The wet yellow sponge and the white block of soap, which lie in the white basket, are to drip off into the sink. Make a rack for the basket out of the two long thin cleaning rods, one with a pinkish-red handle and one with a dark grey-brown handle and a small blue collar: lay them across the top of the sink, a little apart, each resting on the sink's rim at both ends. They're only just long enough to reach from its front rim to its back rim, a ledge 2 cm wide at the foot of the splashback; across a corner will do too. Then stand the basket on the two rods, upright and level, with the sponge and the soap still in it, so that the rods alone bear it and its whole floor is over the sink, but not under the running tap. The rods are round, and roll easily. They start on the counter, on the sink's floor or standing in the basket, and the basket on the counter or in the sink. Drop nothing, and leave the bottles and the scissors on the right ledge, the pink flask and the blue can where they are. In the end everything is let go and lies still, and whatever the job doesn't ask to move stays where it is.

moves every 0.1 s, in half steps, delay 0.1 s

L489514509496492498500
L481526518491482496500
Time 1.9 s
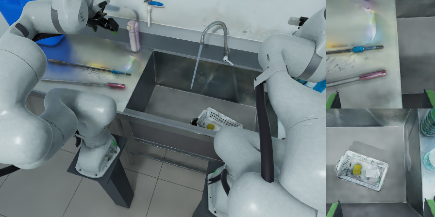C554 R613647410514587548597499474088e558605269 L441646460515586548596500471087e414606311

L464546533486470492500
L451560547481460491500
L461550544486466492500
L460554549483464491500
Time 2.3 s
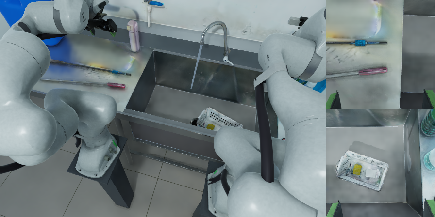C554 R613647410514587548597499474088e558605269 L436653463511589544599495486087e418601315

L459554552482462490500
L467538543488468491500
L464542549485466490500
L460544554484462489500
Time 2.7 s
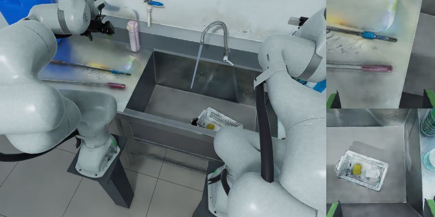C554 R613647410514587548597499474088e558605269 L430662467507592539600492502087e422594323

L466534548488466491500
L462542553486464492460
L459550557485460490460
L467540550488466491460
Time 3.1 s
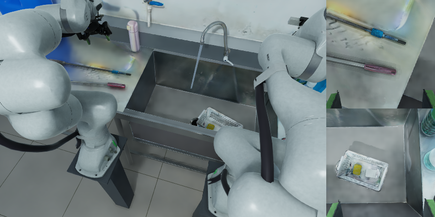C554 R613647410514587548597499474088e558605269 L424669472505594533597488520070e425588333

L462548553486464492471
L459552557486462492487
L465542551489466493495
L463550555487464494500
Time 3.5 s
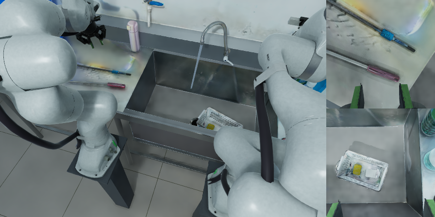C554 R613647410514587548597499474088e558605269 L418678477503596527592487537041e427583345

L459554557486460492500
L465546551489466493500
L461552556489464493500
L459558557489460493500
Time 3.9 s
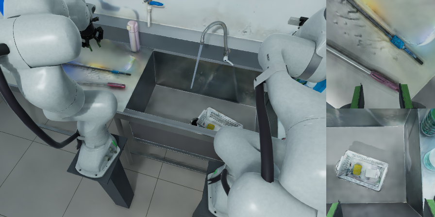C554 R613647410514587548597499474088e558605269 L413686481501598521584488553041e427580358

L463550552490464494500
L460556554490462494500
L457560558490460494500
L463552552491464496500
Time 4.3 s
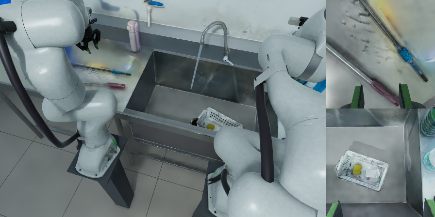C554 R613647410514587548597499474088e558605269 L407694486500599515573489568041e426579371

L460558554491464496500
L456562556490460494500
L459556552492464495500
L455560554491462496500
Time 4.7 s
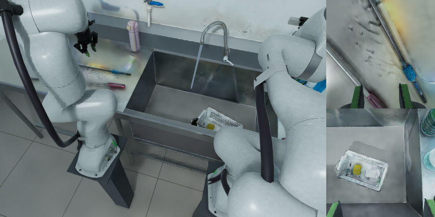C554 R613647410514587548597499474088e558605269 L401703491499600510559493580041e424580384

L452564556491460496500
L457556553494464497500
L456558552494466497500
L459554548494468497500
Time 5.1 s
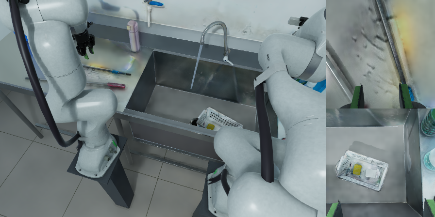C554 R613647410514587548597499474088e558605269 L395712496499600505545496589041e422583396

L461548544495470496500
L466540541496472498500
L474526534498478497500
L478520529499482498500
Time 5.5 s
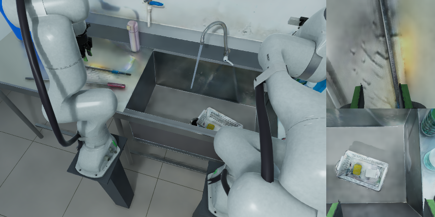C554 R613647410514587548597499474088e558605269 L391719499499600502534499594041e420586404

L483516526499484498500
L483514522499486498500
L483514522499486498500
L483514522499486498500
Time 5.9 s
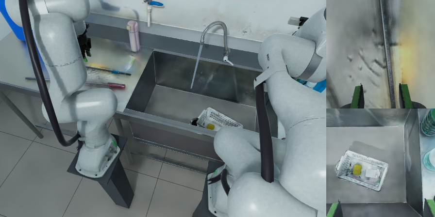C554 R613647410514587548597499474088e558605269 L389721501499600501529499596041e419588408

L483516522499486498500
L484516521498486497500
L488510519499490498500
L490506515499492498500
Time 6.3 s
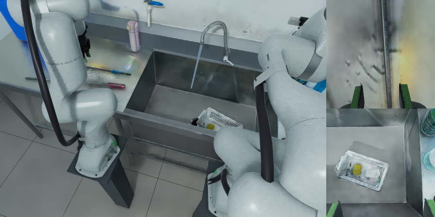C554 R613647410514587548597499474088e558605269 L387723502500600500524500597041e419590410

L494502513499494498500
L494498510
L494498510
L494498510
L495500508
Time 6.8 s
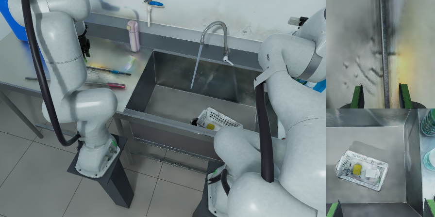C554 R613647410514587548597499474088e558605269 L387723503500600500523500597041e418590411

L499500505
hold
hold
hold
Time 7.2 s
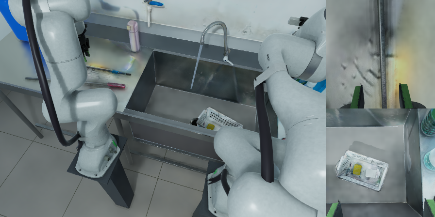C554 R613647410514587548597499474088e558605269 L386724504500600500522500598041e418591412

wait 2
L502524499
L503548501
L503572501
L502586503
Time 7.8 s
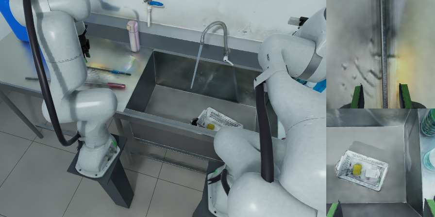C554 R613647410514587548597499474088e558605269 L386727503501600498521502598041e418593415

L502582508
L503572510504504500500
L504554511504506500500
L503540512505506501500
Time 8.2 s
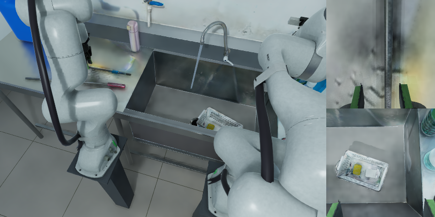C554 R613647410514587548597499474088e558605269 L387739503501600497519503598041e417597420

L500522512505508501500
L500510512505508501500
L502504511507506500500
L502500511507506500500
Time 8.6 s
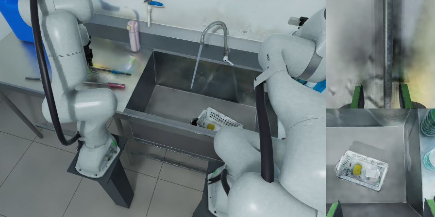C554 R613647410514587548597499474088e558605269 L386742503501600497519503598041e416599423

L502500508504506500500
L501500506504508500500
L503502505504506500460
L502502503504504500460
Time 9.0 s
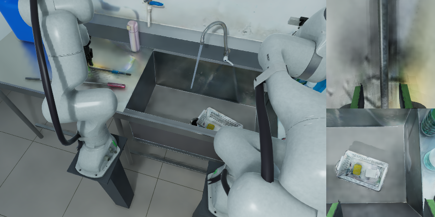C554 R613647410514587548597499474088e558605269 L387742504500600499522501598041e416599423

L501502497502502499460
L499502494500500500475
L499502494500500500491
L499502494500500500491
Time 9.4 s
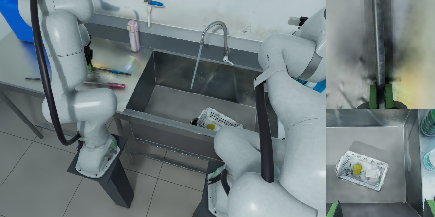C554 R613647410514587548597499474088e558605269 L387742505501600500522500598009e416598422

L499502494500500500491
L499502494
L499502494
L499502494
L499502494
L500486493
L500470493
L511448487500504500491
L520428483500508500491
L547420470500516500491
L571420456497522499491
L580430446497526502491
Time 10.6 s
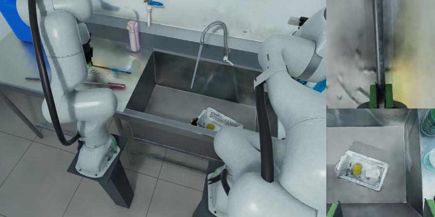C554 R613647410514587548597499474088e558605269 L391736505502600501527498596009e418595419

L587444439497528502491
L590454435498530504491
L589462434498532504491
L565466445498526504491
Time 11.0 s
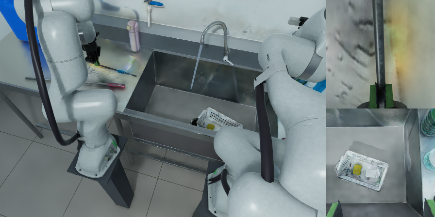C554 R613647410514587548597499474088e558605269 L404732499503600500541499591009e421590412

L565468450499526505491
L567470451501528506491
L576472448501530506491
L564474455503524505491
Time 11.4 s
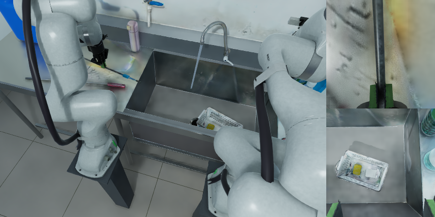C554 R613647410514587548597499474088e558605269 L415731494503600499552500585009e424588408

L566472454503526505491
L567472451503528505491
L574474449503532505491
L561474457503526505491
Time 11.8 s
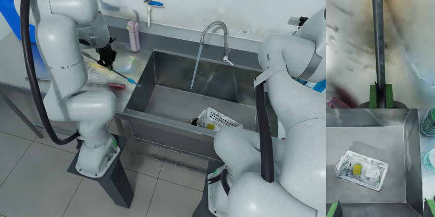C554 R613647410514587548597499474088e558605269 L426731489503600498563500578009e427586404

L562474456503526505491
L564474455503528505491
L574474452503532505491
L559474458503526505491
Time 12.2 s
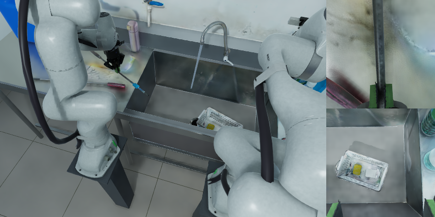C554 R613647410514587548597499474088e558605269 L437730483503600498573500569009e430584401

L561474457505528504491
L562476456505530504491
L572476453505532504491
L557476459505526504491
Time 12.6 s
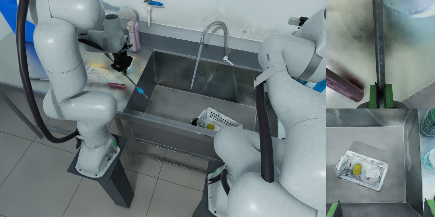C554 R613647410514587548597499474088e558605269 L448730478503600497582499558009e432583398

L562476459506526506491
L564476460506528506491
L571476456505532504491
L558476464505526504491
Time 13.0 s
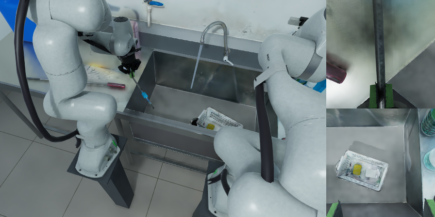C554 R613647410514587548597499474088e558605269 L460730473502600497589499546009e435583395

L559476465505528504491
L563476465506530503491
L573478462506534503491
L555478467506526503491
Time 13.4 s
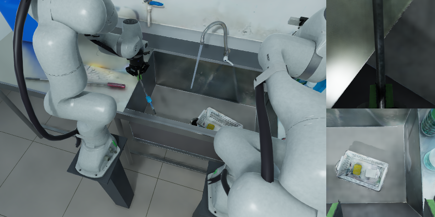C554 R613647410514587548597499474088e558605269 L471730469502600497594499533009e437582394

L559478470505528504491
L561478473505530504491
L573478473508534505491
L585480478508538505491
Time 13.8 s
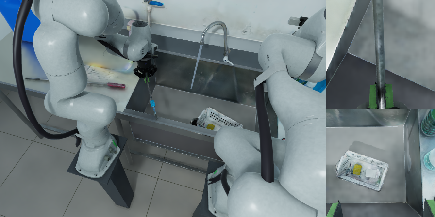C554 R613647410514587548597499474088e558605269 L481730464502600498598499519009e439582393

L592480483506540503491
L592482490505538504491
L593490496504538502491
L595500500502538503491
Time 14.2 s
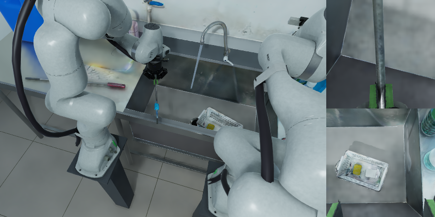C554 R613647410514587548597499474088e558605269 L495727460502600500600498500009e442583393

L595506500500538504491
L591518509499536505491
L583524518499530505491
L570526524499526505491
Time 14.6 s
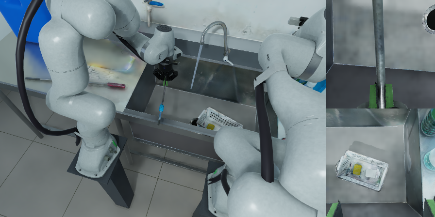C554 R613647410514587548597499474088e558605269 L508729459503600501598497483009e446585397

L556524525500522507491
L538516522500516507491
L525514522501510506491
L515512526501506506491
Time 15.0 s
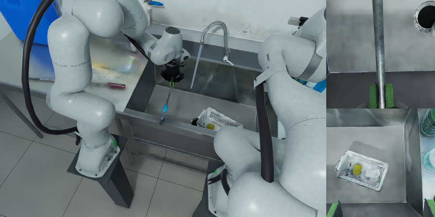C554 R613647410514587548597499474088e558605269 L516733461503600500597497475009e449589404

L509510527501504506491
L507510528502504508491
L505510527502504508491
L505512527502504508491
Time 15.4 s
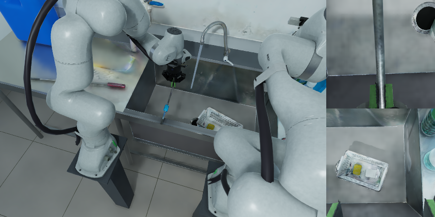C554 R613647410514587548597499474088e558605269 L517736463503600499596497473009e451591407

L506512526502502508491
L505510525504502507491
L503504521504502507491
L503500517503502505491
